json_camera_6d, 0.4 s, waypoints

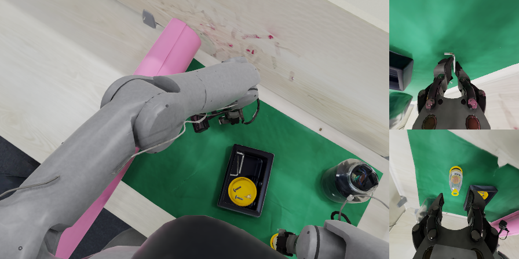R 231 273 837, 0 28 96, -98 -19 6, 55. L 102 -44 1059, 0 27 96, -29 -92 26, 3. Camera 1019, 0 -27 -96
{"right": {"position": [0.231, 0.273, 0.837], "rotation": [-0.200, 0.942, -0.269, -0.980, -0.192, 0.056], "gripper": 0.055}, "left": {"position": [0.102, -0.044, 1.059], "rotation": [-0.956, 0.283, -0.076, -0.293, -0.920, 0.260], "gripper": 0.003}}

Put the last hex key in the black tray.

{"right": {"position": [0.231, 0.273, 0.837], "rotation": [-0.202, 0.941, -0.270, -0.979, -0.194, 0.056], "gripper": 0.056}, "left": {"position": [0.101, -0.043, 1.050], "rotation": [-0.956, 0.282, -0.079, -0.292, -0.920, 0.260], "gripper": 0.000}}
